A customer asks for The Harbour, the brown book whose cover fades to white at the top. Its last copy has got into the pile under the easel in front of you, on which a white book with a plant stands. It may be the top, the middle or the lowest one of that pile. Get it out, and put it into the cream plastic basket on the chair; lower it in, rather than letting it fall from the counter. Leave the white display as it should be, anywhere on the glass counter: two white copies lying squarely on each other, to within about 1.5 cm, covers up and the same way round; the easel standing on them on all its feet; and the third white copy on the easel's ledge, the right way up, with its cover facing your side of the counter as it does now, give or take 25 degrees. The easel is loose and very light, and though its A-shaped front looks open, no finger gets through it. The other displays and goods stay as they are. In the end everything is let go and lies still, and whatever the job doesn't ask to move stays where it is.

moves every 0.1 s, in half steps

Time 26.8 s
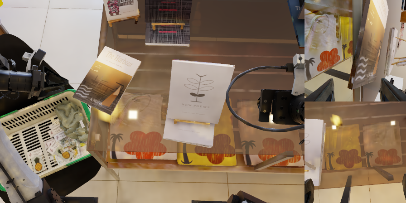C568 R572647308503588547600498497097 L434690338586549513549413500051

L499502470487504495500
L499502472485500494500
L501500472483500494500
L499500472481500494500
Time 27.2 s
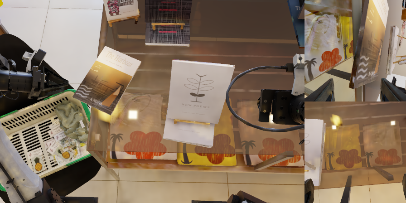C568 R572647308503588547600498497097 L434690338586549512550413498051

L499500472481498494500
L499502474483498494500
L500500480487498495500
L502500486490500497500
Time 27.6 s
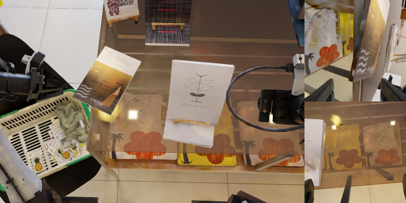C568 R572647308503588547600498497097 L434690336587548510548413503051

L505500489494500497500
L503502494
L504502496
hold
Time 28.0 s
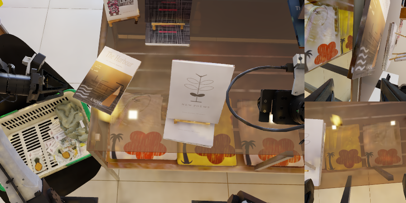C568 R572647308503588547600498497097 L434690335587548509547412505051

hold
hold
hold
hold
L517508504
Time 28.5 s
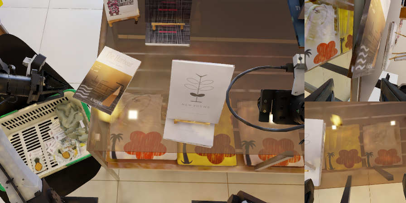C568 R572647308503588547600498497097 L434690334588547509547412506051

L535518506
L550524510
L559524521506500503500
L554514530510498503500
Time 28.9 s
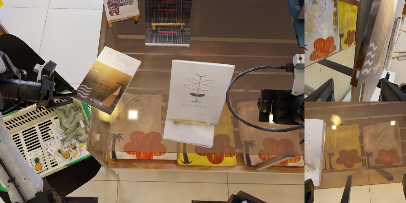C568 R572647308503588547600498497097 L441695331588547504547412509051

L544506535512496503500
L535498538514494502500
L531492539516494502500
L522484536516494502500
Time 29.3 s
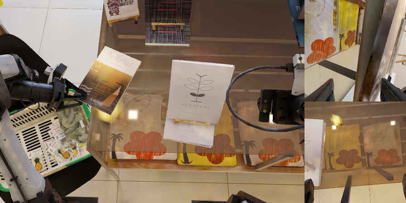C568 R572647308503588547600498497097 L447699331588547504547412511051

L512478535516496502500
L500470534518496502460
L494466533519498504460
L483472530519500508467
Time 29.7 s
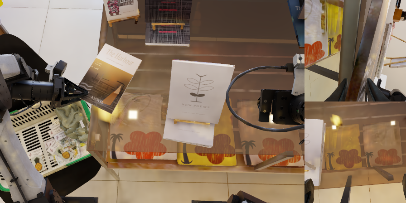C568 R572647308503588547600498497097 L449694333591540509539409511020

L472494521516504518480
L468496518512506521481
L462494517511506523482
L453480515509506523483
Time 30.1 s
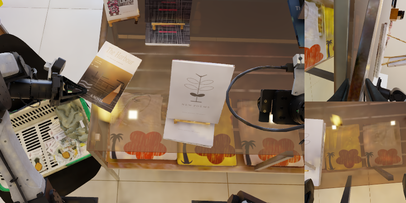C568 R572647308503588547600498497097 L449692334592538510538408507017

L445466510505504524490
L440450505503502524490
L439438499501502524490
L443414496499500524486
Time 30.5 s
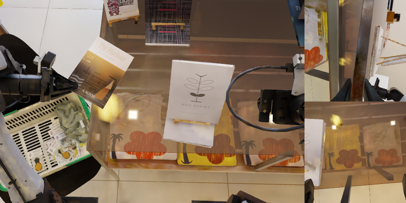C568 R572647308503588547600498497097 L443685336591539513539408505012

L447398494497498525488
L447396492495488525489
L445400490493478525491
L439420493493458523492
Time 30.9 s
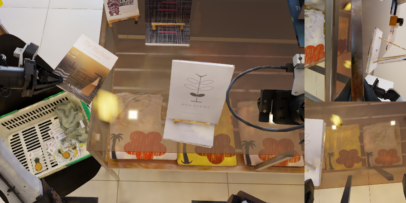C568 R572647308503588547600498497097 L435673334586548517547412511009

L437432499494440521492
L432454506499424522492
L422468523503414526492
L412482536505406530492
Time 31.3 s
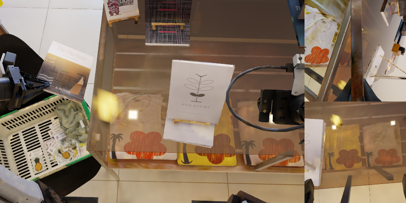C568 R572647308503588547600498497097 L428670328571559538547420537009

L400490544508402533492
L399492548512400535492
L393486553517400538492
L391490553521398540492
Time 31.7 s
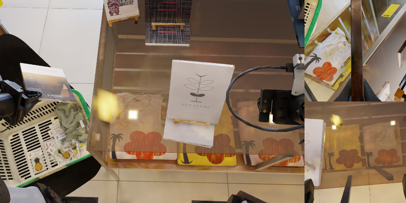C568 R572647308503588547600498497097 L420678325540573555534432565009

L389490553523398544492
L395498548526396547492
L397498550528398549492
L395502550532398553492
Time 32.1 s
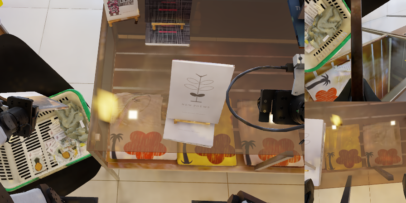C568 R572647308503588547600498497097 L414693320503584554513446583009

L389500553536396554492
L391518553538400554492
L397530550540402552492
L405544551544410549492
